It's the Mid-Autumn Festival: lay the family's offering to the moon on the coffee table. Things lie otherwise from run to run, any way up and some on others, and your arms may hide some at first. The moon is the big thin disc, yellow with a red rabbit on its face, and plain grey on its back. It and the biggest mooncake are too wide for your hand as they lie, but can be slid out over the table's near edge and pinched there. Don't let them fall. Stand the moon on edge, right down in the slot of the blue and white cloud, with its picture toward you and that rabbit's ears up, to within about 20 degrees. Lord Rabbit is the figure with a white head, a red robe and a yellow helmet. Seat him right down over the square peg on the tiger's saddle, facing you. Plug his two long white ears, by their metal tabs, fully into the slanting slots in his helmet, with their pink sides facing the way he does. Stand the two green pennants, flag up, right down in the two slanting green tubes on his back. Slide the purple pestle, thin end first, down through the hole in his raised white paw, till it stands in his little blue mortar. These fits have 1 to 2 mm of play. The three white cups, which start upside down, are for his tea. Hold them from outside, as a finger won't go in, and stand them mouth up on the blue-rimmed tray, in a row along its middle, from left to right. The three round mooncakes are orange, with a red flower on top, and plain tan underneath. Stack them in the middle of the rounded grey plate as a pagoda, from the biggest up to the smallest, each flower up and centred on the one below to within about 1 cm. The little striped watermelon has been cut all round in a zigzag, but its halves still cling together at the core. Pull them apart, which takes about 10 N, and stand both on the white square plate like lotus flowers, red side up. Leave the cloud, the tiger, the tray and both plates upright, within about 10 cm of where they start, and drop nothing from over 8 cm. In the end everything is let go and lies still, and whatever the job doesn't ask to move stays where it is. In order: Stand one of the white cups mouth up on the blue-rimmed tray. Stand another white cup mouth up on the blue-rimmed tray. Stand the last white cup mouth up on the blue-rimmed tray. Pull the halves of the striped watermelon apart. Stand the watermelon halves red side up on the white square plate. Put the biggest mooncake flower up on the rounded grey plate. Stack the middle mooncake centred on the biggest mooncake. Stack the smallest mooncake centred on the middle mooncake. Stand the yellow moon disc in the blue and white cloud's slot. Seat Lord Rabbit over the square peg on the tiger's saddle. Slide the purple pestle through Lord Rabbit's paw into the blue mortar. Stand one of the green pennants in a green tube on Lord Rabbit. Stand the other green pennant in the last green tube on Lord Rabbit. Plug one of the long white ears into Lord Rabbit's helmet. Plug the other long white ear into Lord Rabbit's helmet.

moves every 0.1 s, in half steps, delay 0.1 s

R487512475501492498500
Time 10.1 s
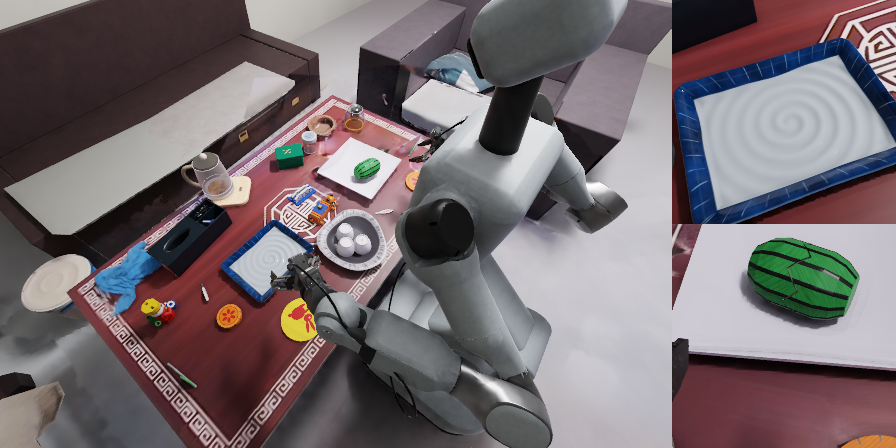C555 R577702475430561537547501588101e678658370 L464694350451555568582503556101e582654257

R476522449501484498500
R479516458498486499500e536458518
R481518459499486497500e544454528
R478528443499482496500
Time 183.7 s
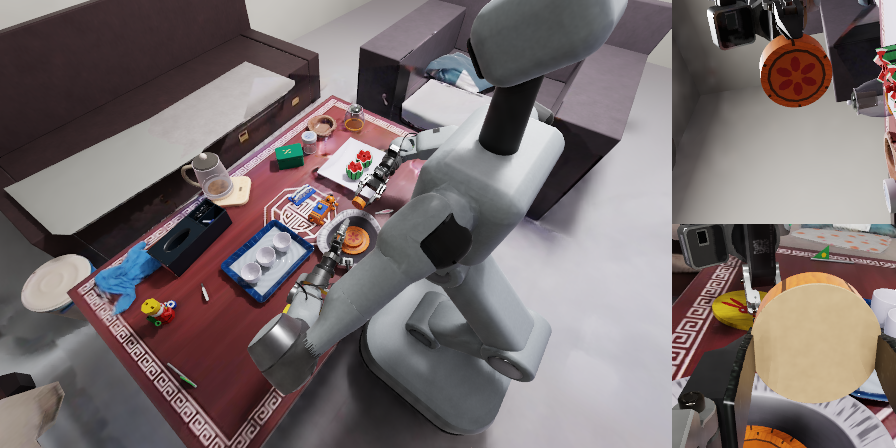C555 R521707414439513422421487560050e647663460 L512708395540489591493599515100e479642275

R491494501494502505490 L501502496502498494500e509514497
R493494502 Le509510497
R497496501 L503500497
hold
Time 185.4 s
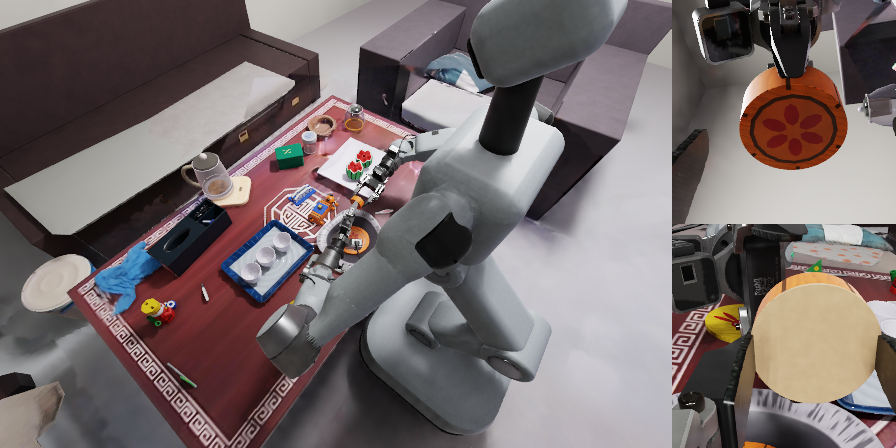C555 R519706414438510422422487561050e647664459 L520706413539487591496599516076e479651282

L507498511
L507498513
L507498513
L506498514
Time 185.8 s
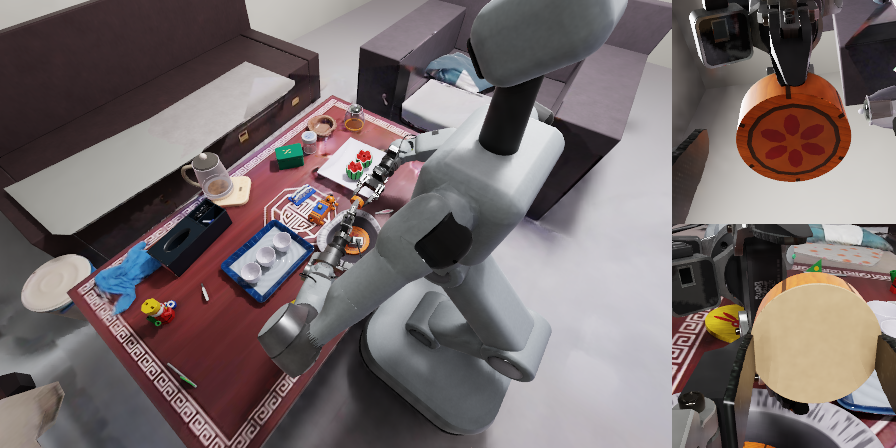C555 R519706414438510422422487561050e647664459 L521706415539487591496599516076e479652283

L501498509500500500460
L501496504502500501460
L499498502500500500471
L499502502500500500487
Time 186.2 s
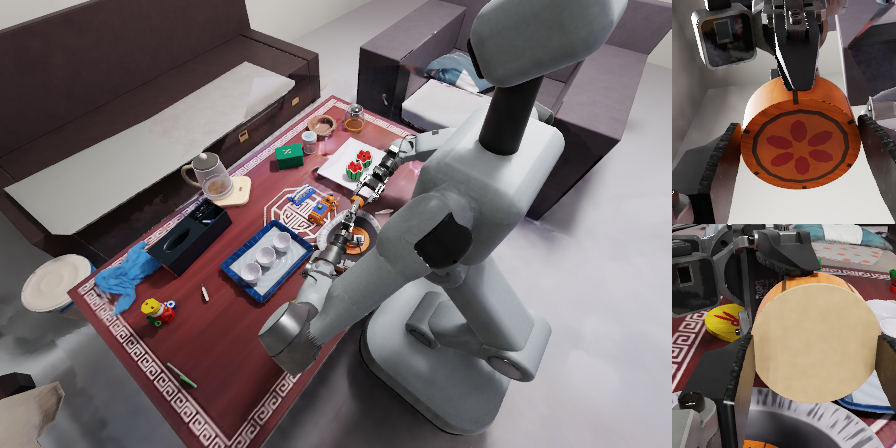C555 R519706414438510422422487561050e647664459 L522706416539486591497599516050e479653284

L499502502500500500487
L499502502500500500487
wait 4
R498500499498500499519
R498500499498500499519
R500502500500500500515
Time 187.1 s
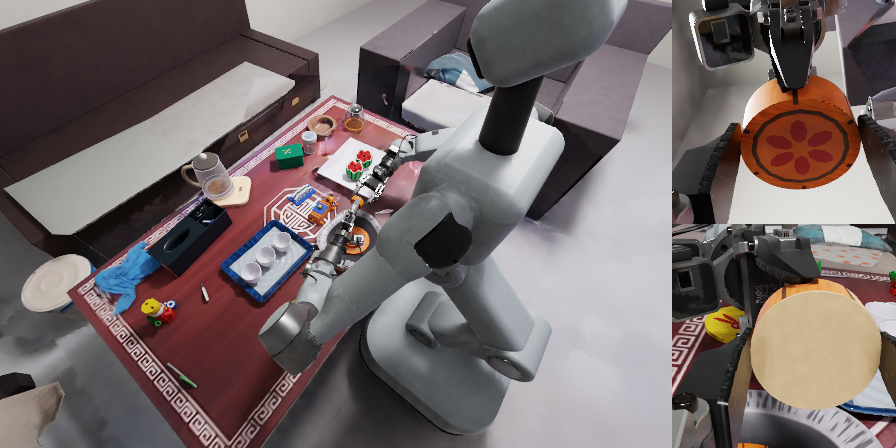C555 R519706413438509422422487561064e647665459 L521706416539487591496599516050e479653284

R503504503
R501504503
hold
hold
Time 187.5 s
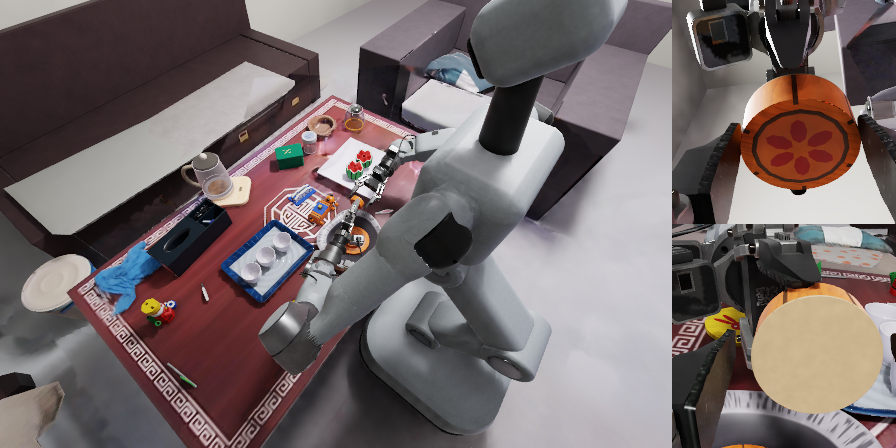C555 R519706414438510422422487561067e647665459 L521706416539486591496599516050e479652283

R503500503 L490504484496500505490
R505500506 L480510471493502510490
R506500508 L483518474486504517490
R506500508 L494518486481506521490
R506500508 L503512490480506523490
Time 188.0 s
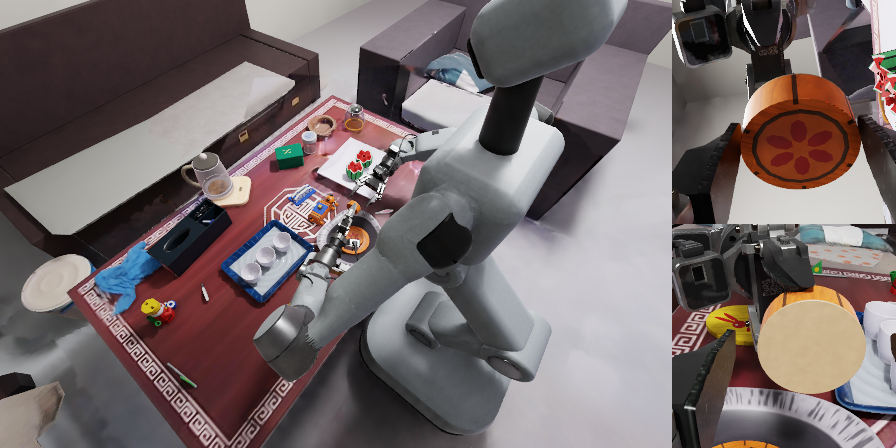C555 R520706414438510422422487561067e647664459 L518710412542500591485599507050e478646280

R505498510 L502512492480506525490
R505498510e505506491 L506512494480508525490
R503498509e505508489 L506510494479508527490
R502498507 L506512494479508527490
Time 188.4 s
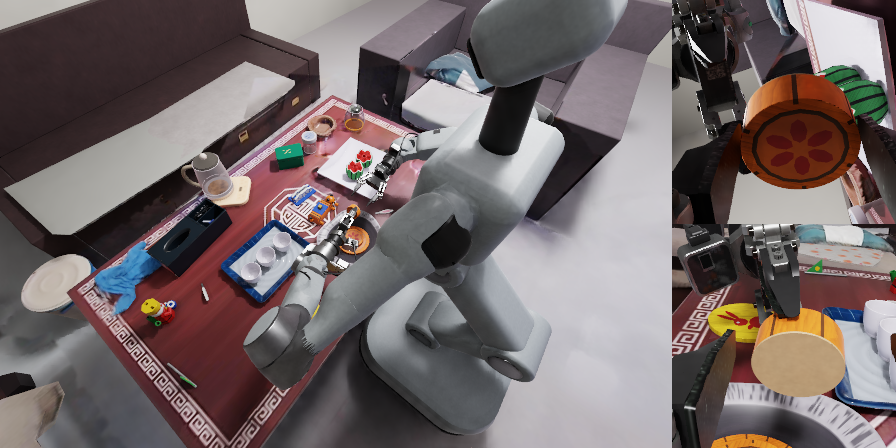C555 R521706416438510422422487561067e648664459 L518714411544523587466594492050e476639276

R504498508 L506512494480508525490
R507500511 L504512495479508527490
R507500513 L504512495479508527490e502490492
R507498513 L506510495482508526490e501496496
